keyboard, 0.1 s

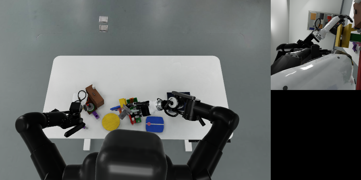R -58 998 340, -98 -10 14, -8 99 12, 15, tips -19 118 200, -20 161 220, -32 110 174, -53 115 167, -72 125 156. L -315 1144 403, 24 97 1, -11 2 99, 34, tips 30 111 190, 33 181 200, 39 126 149, 60 131 142, 82 135 135. Camera 1221, -2 92 40, 100 2 0

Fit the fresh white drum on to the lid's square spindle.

R> x15 L> d2 w1 x3
